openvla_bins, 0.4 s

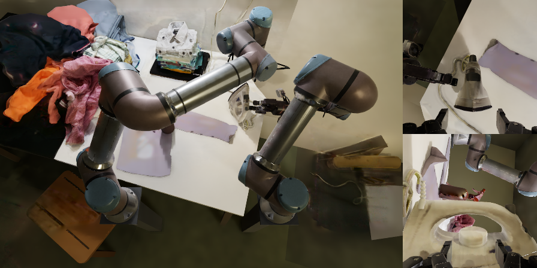R 256 -144 1146, -99 -8 -12, 14 -28 -95, 60. L 199 -239 1014, 1 47 88, -99 13 -6, 65. Camera 1053, -2 -47 -88

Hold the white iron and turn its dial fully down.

132 127 127 128 132 126 175 128 126 124 128 128 128 192
